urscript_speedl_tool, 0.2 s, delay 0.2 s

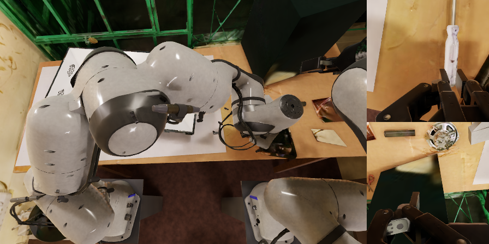R 361 459 335, -2 89 46, -100 -4 3, 89. L 260 794 259, -1 99 10, 96 -2 28, 18. Camera 833, -4 93 38, 100 4 0

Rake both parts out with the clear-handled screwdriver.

speedl(in_tool([0.000, 0.000, 0.000, 0.00, 0.00, 0.00]), a=5) # right
rq_move(1) # right
speedl(in_tool([0.126, -0.009, 0.015, 0.06, -0.02, -0.45]), a=5) # left
rq_move(255) # left
